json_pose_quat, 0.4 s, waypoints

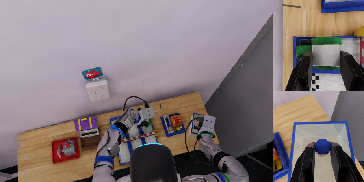R 304 -294 92, 74 -21 -64, -27 -96 1, 20. L 348 -17 71, 22 -47 -86, -97 -21 -13, 34. Camera -32 31 1159, 44 -1 -90, -5 -100 -1
{"right": {"position": [0.304, -0.294, 0.092], "rotation": [0.061, 0.897, -0.120, 0.421], "gripper": 0.020}, "left": {"position": [0.348, -0.017, 0.071], "rotation": [0.114, 0.740, -0.617, 0.240], "gripper": 0.034}}

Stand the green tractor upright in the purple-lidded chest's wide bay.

{"right": {"position": [0.303, -0.291, 0.123], "rotation": [0.058, 0.898, -0.115, 0.420], "gripper": 0.000}, "left": {"position": [0.345, -0.016, 0.100], "rotation": [0.122, 0.744, -0.607, 0.251], "gripper": 0.000}}
